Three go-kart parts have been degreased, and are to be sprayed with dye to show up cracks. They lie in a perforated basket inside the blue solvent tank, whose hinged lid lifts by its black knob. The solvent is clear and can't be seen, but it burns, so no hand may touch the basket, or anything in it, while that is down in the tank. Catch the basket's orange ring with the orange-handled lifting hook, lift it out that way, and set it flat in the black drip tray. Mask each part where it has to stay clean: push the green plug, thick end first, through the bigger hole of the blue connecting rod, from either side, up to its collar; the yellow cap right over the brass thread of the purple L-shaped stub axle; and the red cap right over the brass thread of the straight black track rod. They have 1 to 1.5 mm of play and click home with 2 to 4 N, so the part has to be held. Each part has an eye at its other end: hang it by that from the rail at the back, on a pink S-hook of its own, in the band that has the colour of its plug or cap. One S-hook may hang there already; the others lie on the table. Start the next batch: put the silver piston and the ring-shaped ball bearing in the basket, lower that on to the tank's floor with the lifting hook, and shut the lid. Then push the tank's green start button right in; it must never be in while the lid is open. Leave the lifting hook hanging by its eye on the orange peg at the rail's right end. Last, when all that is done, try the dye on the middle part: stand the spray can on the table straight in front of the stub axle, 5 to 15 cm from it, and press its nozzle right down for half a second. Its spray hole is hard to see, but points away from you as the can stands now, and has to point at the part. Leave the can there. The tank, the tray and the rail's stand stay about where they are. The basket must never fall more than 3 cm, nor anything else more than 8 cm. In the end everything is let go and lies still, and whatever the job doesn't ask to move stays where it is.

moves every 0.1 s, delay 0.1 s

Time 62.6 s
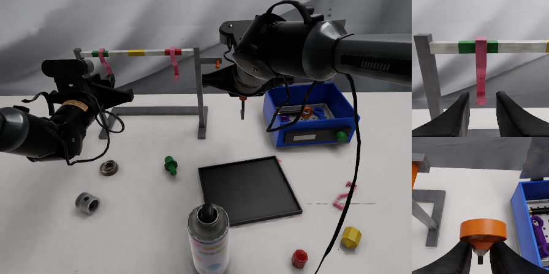C543 R518581376502574568600499498016 L440575387503509600600500497025

R533499502
R539498502500497500490
R532498503
R532498503500498501490
R535498503
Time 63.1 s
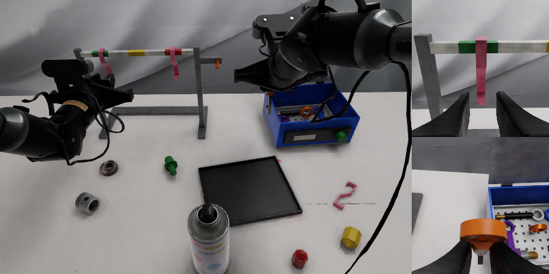C543 R532580377501573568600498500016 L440575387503509600600500497025

R540497503499497501490
R532498503
R532498503500498501490
R534498502
R539497503500497501490
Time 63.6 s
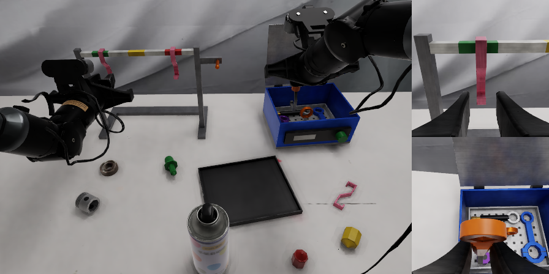C543 R547579378499574568600498504016 L440575387503509600600500497025

R530497503
R523509503
R520520502501499501490
R513518502
R509522502
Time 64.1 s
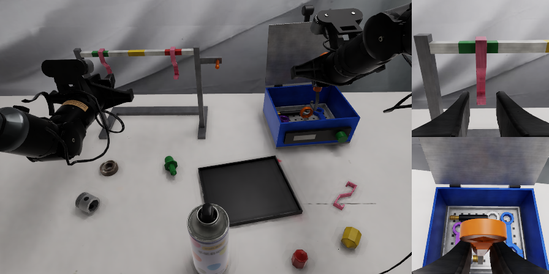C543 R557581379497574568600498506016 L440575387503509600600500497025

R503523503
R501526502
R502524502
R502520504
R503516506
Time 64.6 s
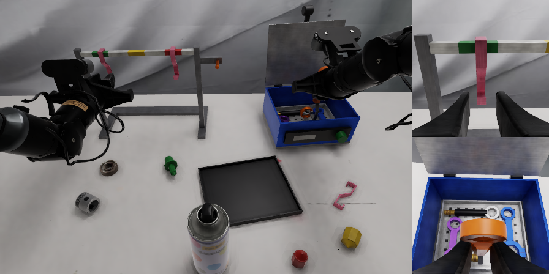C543 R558588379496573568600499507016 L440575387503509600600500497025

R503514507
R503512506
R503508508
R503505510
R503503512
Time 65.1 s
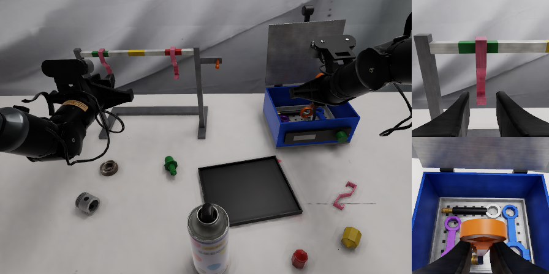C543 R558592381496574568600499507016 L440575387503509600600500497025

R502503510
R503503506
R503503503
R503503503
R503503502
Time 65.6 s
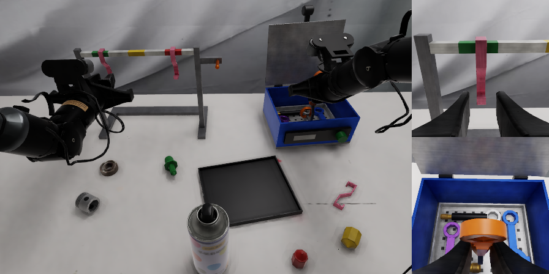C543 R558592383496573568600499507016 L440575387503509600600500497025

R503504502
R502503502
R501502501
hold
hold
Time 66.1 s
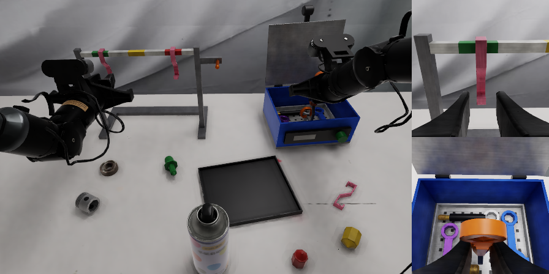C543 R558593384496573568600499506016 L440575387503509600600500497025

hold
R500500504
R499500507
R499500510
R499500510
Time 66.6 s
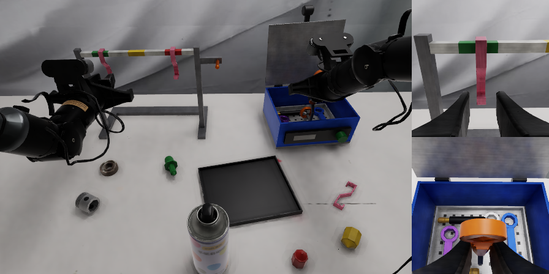C543 R558593386496573568600499506016 L440575387503509600600500497025

R500500510
R500500509
R500500507
R500500507
R500500507
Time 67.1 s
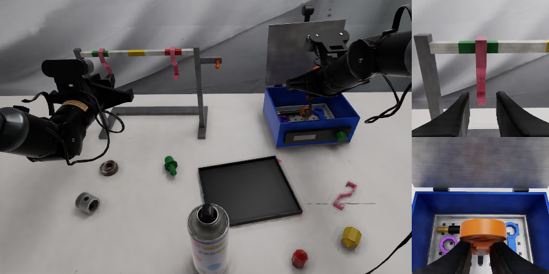C543 R558593389496573568600499506016 L440575387503509600600500497025

R500500506
R500500504
hold
hold
hold
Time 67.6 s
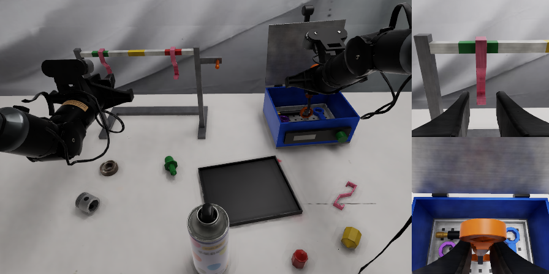C543 R558593391496573568600499506016 L440575387503509600600500497025

hold
R500497499
R500493499
R500490499
R500487500
R500484500
R500483499
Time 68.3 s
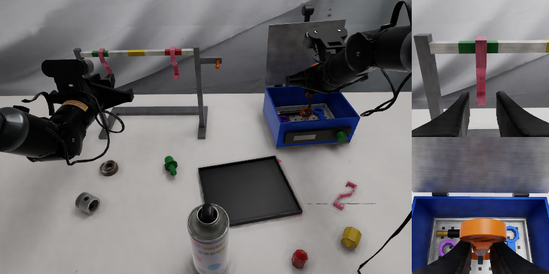C543 R558591391497574567600499506016 L440575387503509600600500497025

R500485499
R500489500
R499489501
R499489501
R500489501
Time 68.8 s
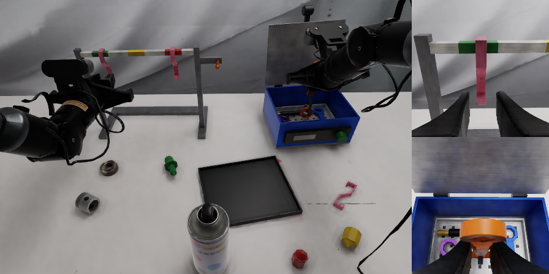C543 R558591390497575566600499506016 L440575387503509600600500497025

R499489501
R499490501
R499490502
R499491502
R499491503
R499492503
R499493503
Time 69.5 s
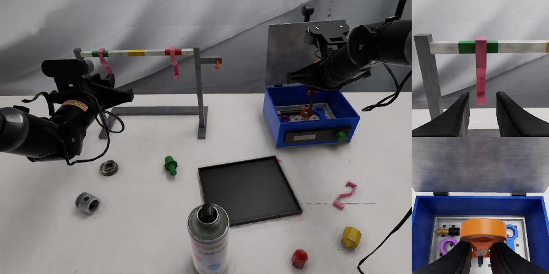C543 R558590390497575566600499506016 L440575387503509600600500497025

R499494503
R499496503
R499497502
R499497502
R500498501
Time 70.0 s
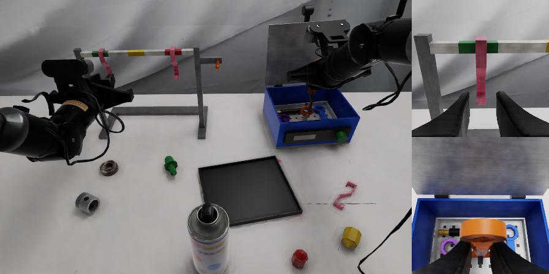C543 R558589390497575567600499506016 L440575387503509600600500497025

hold
hold
hold
hold
hold
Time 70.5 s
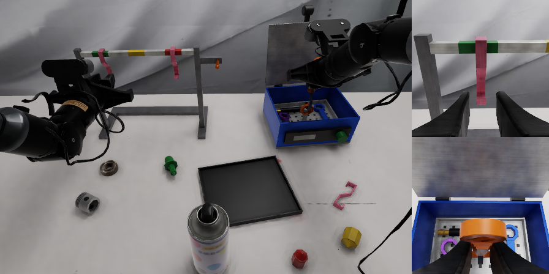C543 R558588390497574567600499506016 L440575387503509600600500497025

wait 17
R499495500
R498490499
R497485498
R497482498
R498477499
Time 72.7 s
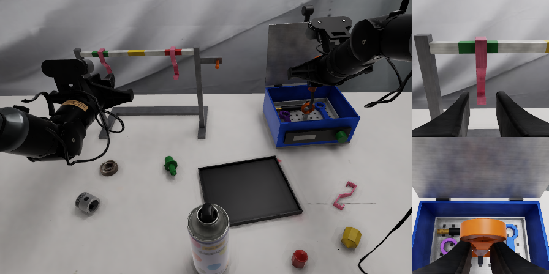C543 R558586390497574567600499505016 L440575387503509600600500497025

R498474499
R497473499
R497472499
R497472499
R497473499
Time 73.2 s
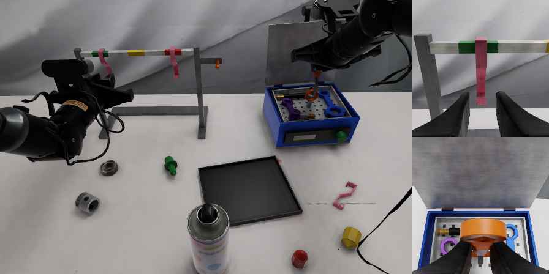C543 R559576390497574567600499505016 L440575387503509600600500497025

R497474499
R497473499
R495474496
R493475494
R483483483499498500490
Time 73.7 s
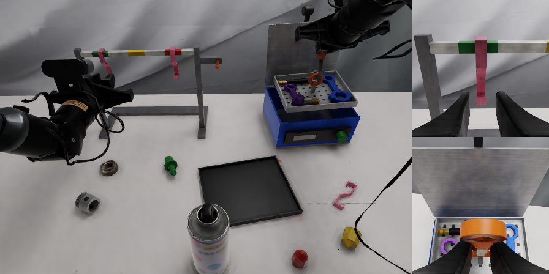C543 R558565390497574568600499505016 L440575387503509600600500497025

R474491474499497500490
R478497478
R477502477
R476503475500498499490
R481502480
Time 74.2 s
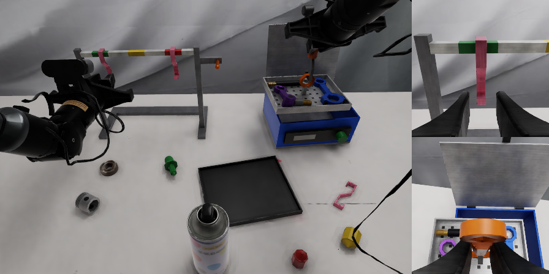C543 R549563379494575566600501508016 L440575387503509600600500497025

R478500479
R475499475501498499490
R478500479
R477501477
R475501475501498500490
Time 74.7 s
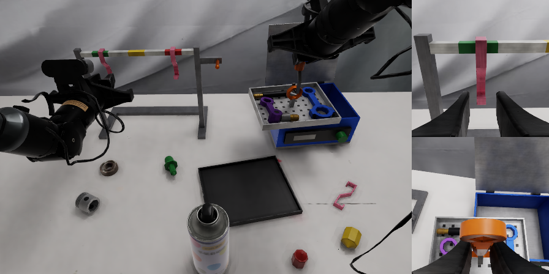C543 R539562369492574567599500511016 L440575387503509600600500497025

R481502479
R478502477
R476502475500499499490
R479502479
R479502477500498498490
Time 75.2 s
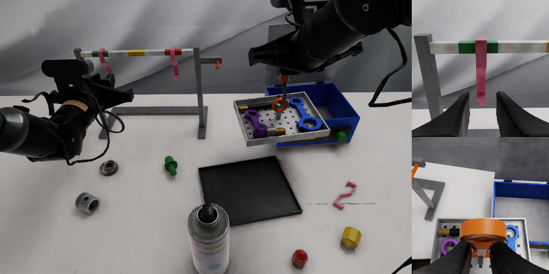C543 R531562360490574567599501513016 L440575387503509600600500497025

R478503473
R483505477499499497490
R481505475
R479505473498499497490
R484505478499500497490
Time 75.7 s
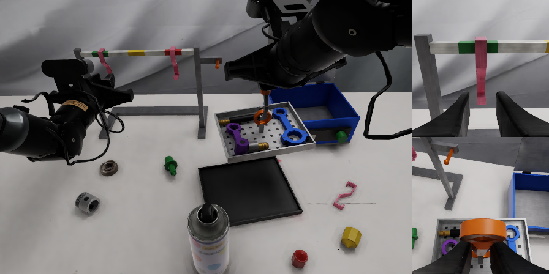C543 R521562349488573567599502516016 L440575387503509600600500497025

R484511478
R485519478499500497490
R490530484499500497490
R496536492499500497490
R500527498500500497490
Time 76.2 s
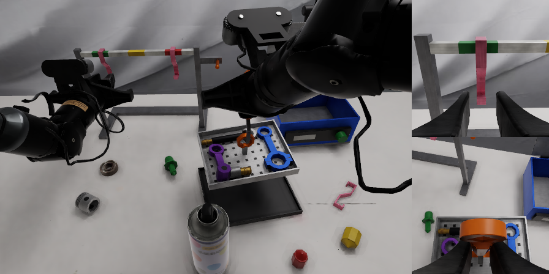C543 R513568340486574566598503518016 L440575387503509600600500497025

R501525502501501496490
R502525504501501496490
R502528504500501496490
R502525502499500496490
R503522502499500496490
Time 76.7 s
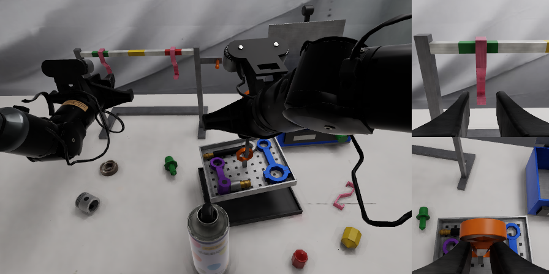C543 R514576340486573567599503517016 L440575387503509600600500497025

R503519502500500496490
R503518502500501496490
R504518503500501496490
R504518502499501495490
R504518502499501495490
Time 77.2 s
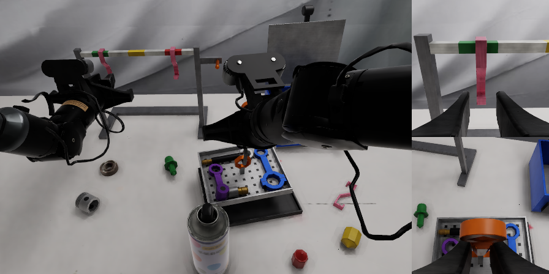C543 R513580340486573567598503517016 L440575387503509600600500497025

R504517502499501495490
R504514502500501495490
R504511501500500496490
R505509501500500496490
R505509501499501495490
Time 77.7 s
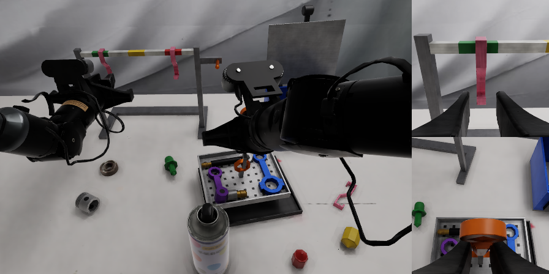C543 R513582340486573567598503517016 L440575387503509600600500497025

R505508502499501495490
R505507502499501495490
R505506502500501496490
R504503502500501497490
R503501501
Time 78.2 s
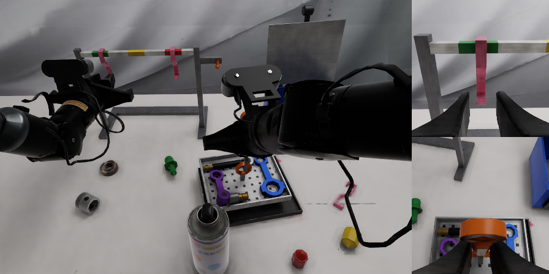C543 R514584340488574566599501517016 L440575387503509600600500497025

R502500501
hold
hold
hold
hold
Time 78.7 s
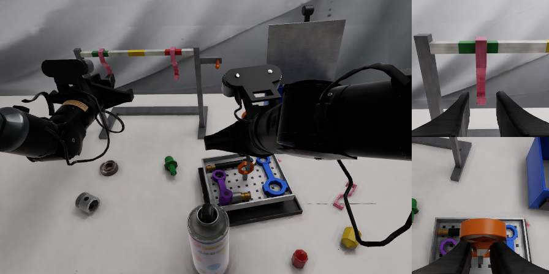C543 R514584340489574567599499516016 L440575387503509600600500497025

hold
hold
hold
hold
hold
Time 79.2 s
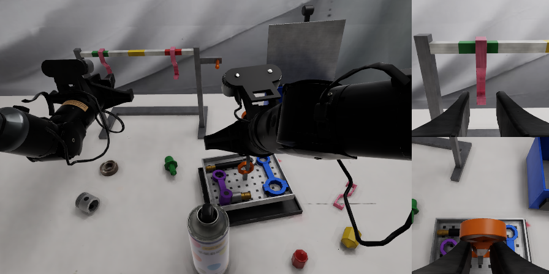C543 R514584340489574567599500516016 L440575387503509600600500497025

hold
hold
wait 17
R500504498
R501508496
R502512495
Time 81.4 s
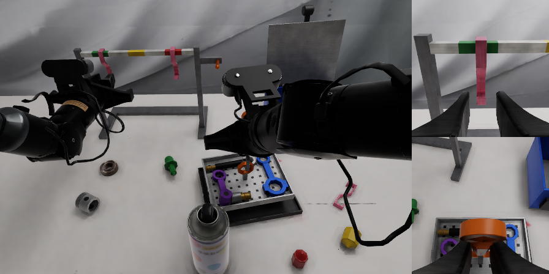C543 R514584340489574567599500516016 L440575387503509600600500497025

R501515495
R500516496
R499516497
R500515498
R501514499
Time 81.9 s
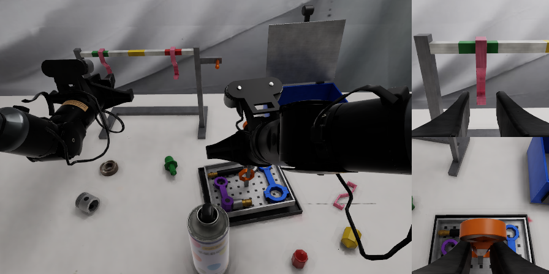C543 R515589340489574567599500515016 L440575387503509600600500497025

R502511499500500500490
R502510499
R502511499
R502510499
R503511499
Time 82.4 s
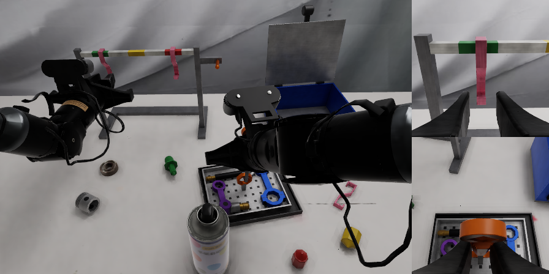C543 R514592340488573567599501516016 L440575387503509600600500497025

R503512498
R504513497
R505513497
R505512496498500498490
R505512496497500498490
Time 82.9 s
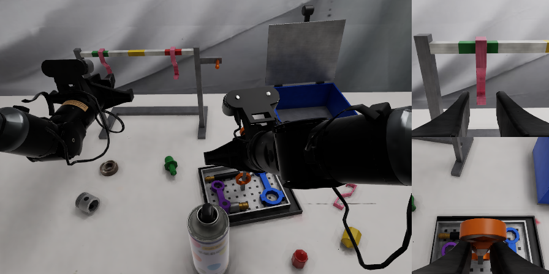C543 R514592341487572568599502516016 L440575387503509600600500497025

R505512496497500498490
R505512496497500497490
R505512495497501498490
R505511496498501498490
R504508497
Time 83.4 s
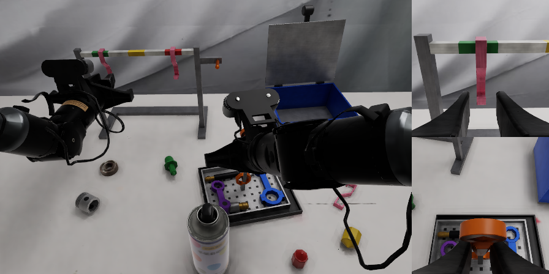C543 R514594340488573567599501517016 L440575387503509600600500497025

R503504498
hold
hold
hold
hold
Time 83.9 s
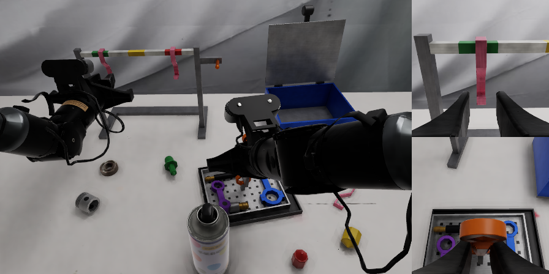C543 R515595339488573567599501516016 L440575387503509600600500497025

R498498501
R495496501
R496496501
R497496501
R498497501
R498497501
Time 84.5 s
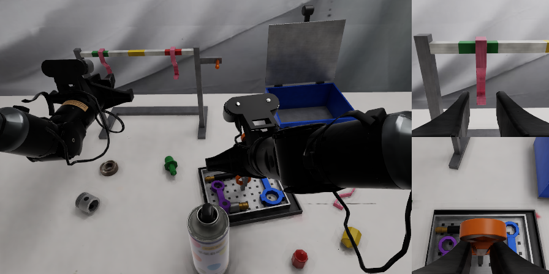C543 R514595339488573567599501517016 L440575387503509600600500497025

R499497501
R499497501
R499498501
hold
hold
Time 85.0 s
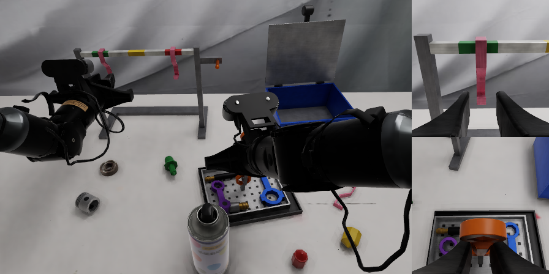C543 R514594340488573567599501516016 L440575387503509600600500497025

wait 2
R501501496
R501501492
R502501490
R504500489
R504498491
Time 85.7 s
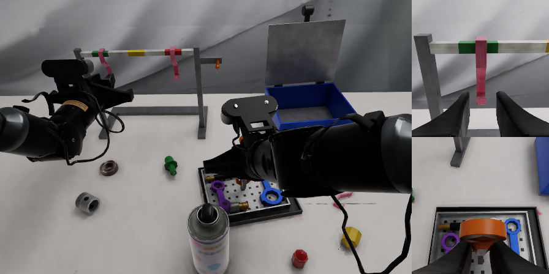C543 R513595338488574566599501516016 L440575387503509600600500497025

R504498491
R504498491
R504498491
R504498494
R503498497
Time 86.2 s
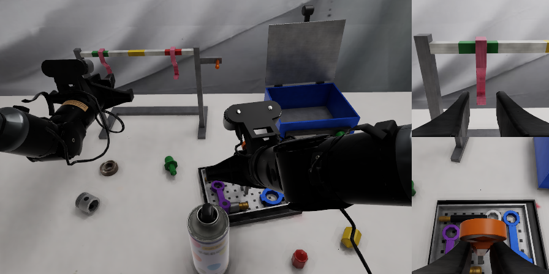C543 R514595334488574566599501516016 L440575387503509600600500497025

R503498499
R503498499
R503498499
R503498499
R502499499
hold
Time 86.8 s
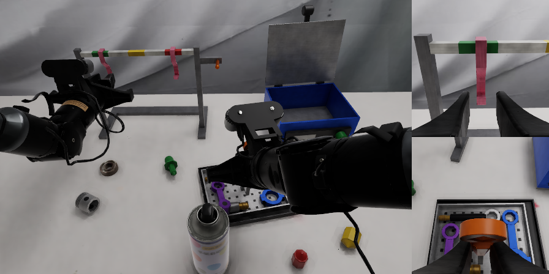C543 R515594334488573567599501516016 L440575387503509600600500497025

hold
hold
hold
R500489500
R500479500
R500465510500503500490
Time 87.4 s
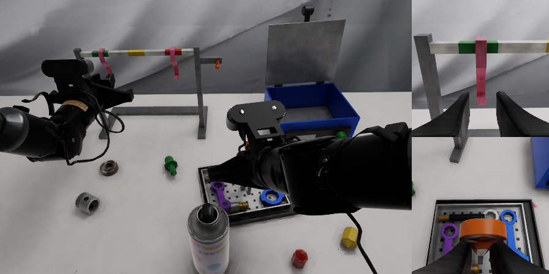C543 R516592334489573567599501516016 L440575387503509600600500497025

R499456520500507501490
R495464531500508501490
R493477537499509501490
R490490540499508500490
R487500541498507500490
